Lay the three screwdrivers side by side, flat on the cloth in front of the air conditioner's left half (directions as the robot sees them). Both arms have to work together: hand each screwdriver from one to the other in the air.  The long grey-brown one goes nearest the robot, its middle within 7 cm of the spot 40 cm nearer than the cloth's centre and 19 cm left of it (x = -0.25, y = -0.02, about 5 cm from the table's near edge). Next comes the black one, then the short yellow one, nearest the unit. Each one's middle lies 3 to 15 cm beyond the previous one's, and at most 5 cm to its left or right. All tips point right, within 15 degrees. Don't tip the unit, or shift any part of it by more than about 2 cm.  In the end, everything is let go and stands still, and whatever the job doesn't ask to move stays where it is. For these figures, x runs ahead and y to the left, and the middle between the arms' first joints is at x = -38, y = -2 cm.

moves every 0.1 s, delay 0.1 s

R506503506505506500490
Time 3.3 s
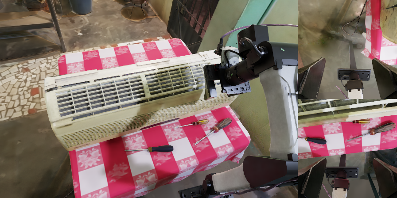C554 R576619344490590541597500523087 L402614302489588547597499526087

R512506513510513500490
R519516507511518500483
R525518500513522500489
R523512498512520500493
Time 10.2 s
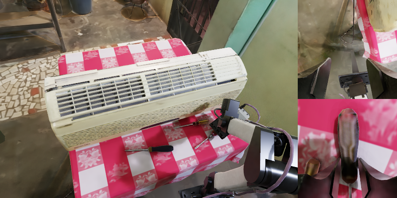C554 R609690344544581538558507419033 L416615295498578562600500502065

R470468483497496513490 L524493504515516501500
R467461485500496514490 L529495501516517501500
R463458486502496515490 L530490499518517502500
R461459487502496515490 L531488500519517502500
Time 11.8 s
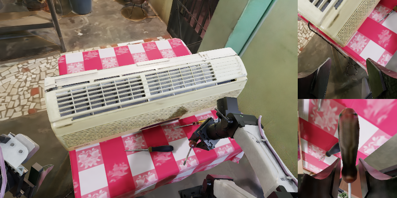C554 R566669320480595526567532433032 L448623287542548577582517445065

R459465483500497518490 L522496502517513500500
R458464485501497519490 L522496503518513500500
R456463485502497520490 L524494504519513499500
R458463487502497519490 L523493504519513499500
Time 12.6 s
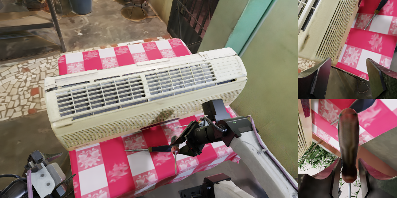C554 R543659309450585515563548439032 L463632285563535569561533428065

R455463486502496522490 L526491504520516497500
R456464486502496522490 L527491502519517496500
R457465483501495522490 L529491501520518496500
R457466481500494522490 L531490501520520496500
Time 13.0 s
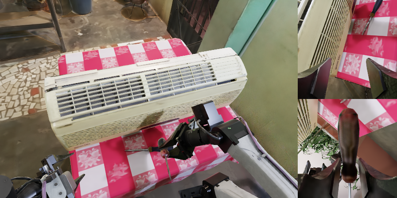C554 R531653303437577509560556443032 L469637287570530564551542425065

R458466481500494522490 L530490500520520496500
R458465480500494523490 L530491501520520496500
R457463479500494524490 L531495502520520496500
R459463479500493523490 L529496502519520497500
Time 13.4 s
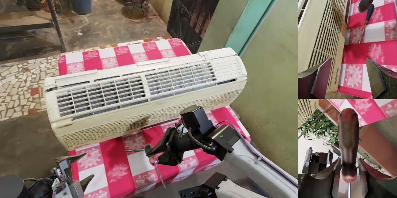C554 R520650296427568499558562446032 L476642287580523555538551423065

R462463480499494522490 L527494502519519496500
R466465484499495521490 L525489501519517495500
R471469486499495518490 L521488502518515495500
R475471488499496516490 L518487501516513495500
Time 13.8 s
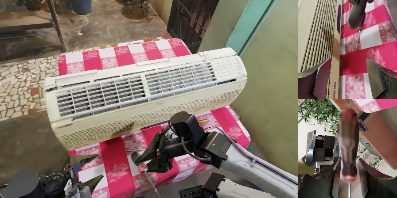C554 R510647289419558491554567449032 L483647288588520544525558423065

R478471490500497515490 L515486501514511495500
R483472492500498514490 L511486500512509496500
R485474493500498513490 L509487500511508496500
R487476494500498512490 L508489500510507496500
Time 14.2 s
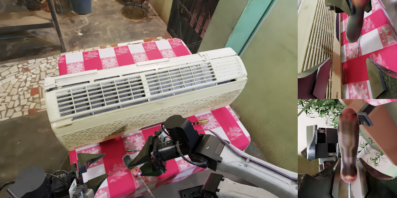C554 R505646286416553487551569449032 L486648289591517538519564425065

R487477492500497511490 L508492500509507497500
R488477492500497511490 L507493500508506497500
R488477491500497511490 L507492500508506497500
R489477492501497511490 L506492499507505497500
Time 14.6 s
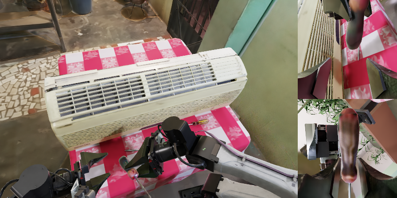C554 R503646284415551485551569449032 L488649290593515535516566427065

R491477494501498510490 L505491499507505497500
R493477497501499510490 L503490498506504497500
R495477498501499509490 L502490498505503497500
R495478497501499509490 L502491498504503497500
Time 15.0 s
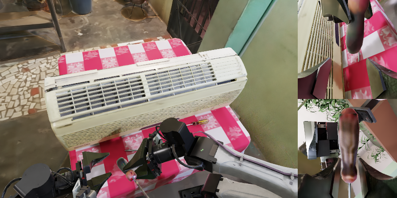C554 R502646283415550483550570449032 L489650290593515533515567428065

R495478497501499508490 L502491498504503497500
R496479498502499508490 L501492499504502498500
R498482498502499506490 L501495499502501499500
R499485499502500505490 L500498499
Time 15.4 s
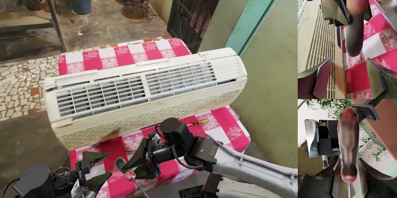C554 R501644283413546483548571449032 L489648290594512531515569429065

R499489500502500503490
R499493500
R499496501
R499496501
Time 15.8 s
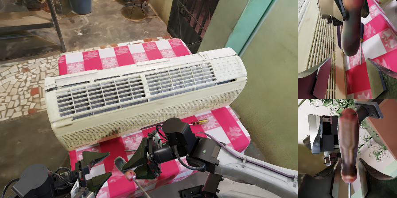C554 R501642282412544483546573450032 L489648289594512531515570430065

R499496501
R499497501
hold
hold
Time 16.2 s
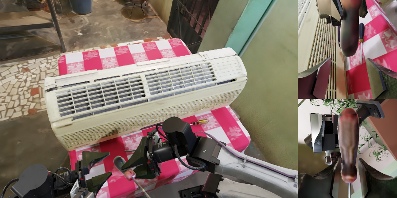C554 R500640282411543483545574450032 L489647289594512531515570430065

R501503501
R501503501
R501502501
R500502501
R500502501
R501502501
R500502501
R500502501 L506496503502500499500
R500502501 L512492506504501497500
R500502501 L515493509504501497500
R500502501 L516494510504501497500
L514490510504500496500
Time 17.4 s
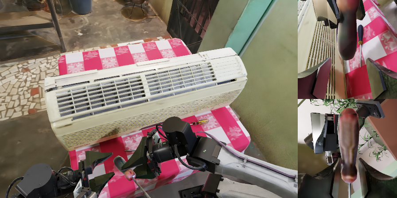C554 R500640282411543483546574450032 L492649290595512529513569429065

L512486510505499495500
L512485509505499495500
L512487509504499496500
L510487508503499496500
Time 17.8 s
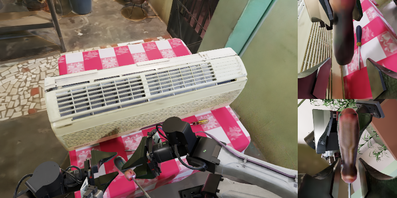C554 R500640282411543483546574450032 L495651291595512528512570429065

L509487509503499497500
L509486508502499497500
L508486508502499497500
L507484508503499496500
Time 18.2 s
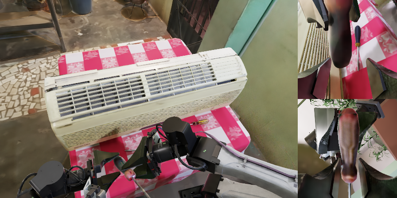C554 R500640282411543483546574450032 L496652291595513527511569429065

L506484508503499496500
L505484508503499496500
L505484507503499496500
L505485507502499497500
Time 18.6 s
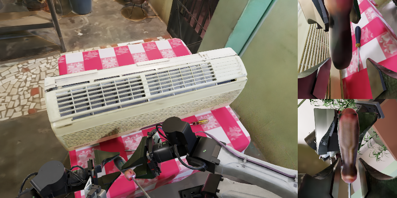C554 R500640282412544483546574450032 L497652291595512527511570429065

L504487506502499497500
L503491504
L501498501
hold
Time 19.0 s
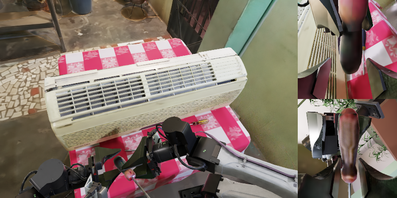C554 R500640282412544483546574450032 L498648293596509528513571431065

hold
hold
L500501500500500500460
L500501500500500500460
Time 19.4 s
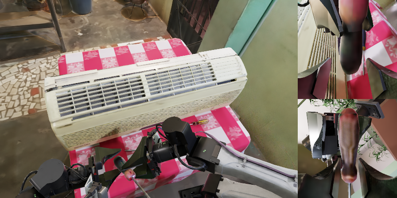C554 R500640282412544483546574450032 L498648293596509528514571431057

L500501500500500500460
L500499501501499500464
L500499501501499500464
L499499501501499500464
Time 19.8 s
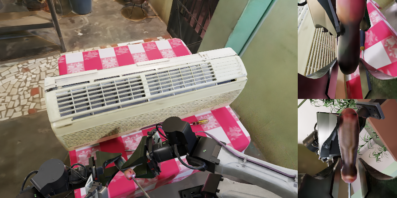C554 R500640283411543484545574450032 L498649293596509528513570430037

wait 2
R501501499499499500525
R501501499499499500525
R501501498499499500523
R500501498
